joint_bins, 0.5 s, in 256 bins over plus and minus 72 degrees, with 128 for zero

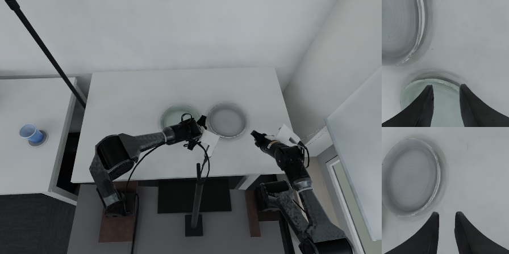R joints 7 41 -25 2 41 45, 192 -269 139, 61 8 -79, -48 -75 -45, 14. L joints -61 102 -72 17 42 46, 254 -37 89, 39 -19 -90, -80 42 -43, 24. Camera -173 21 952, 47 -2 -88, -3 -100 1

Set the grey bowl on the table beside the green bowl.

129 172 113 145 123 149 40 132 89 165 149 131 90 69
